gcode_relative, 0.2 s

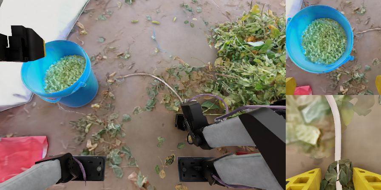R 199 -197 13, 41 -3 -91, -7 -100 0, 38. L 276 280 406, 47 0 -89, 0 -100 0, 94. Camera 79 -2 648, 35 0 -93, 1 -100 0

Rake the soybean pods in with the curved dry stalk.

T1 G91 G1 X1.0 Y-0.2 Z-0.2 A0.0 B-0.2 C0.0 S33.7
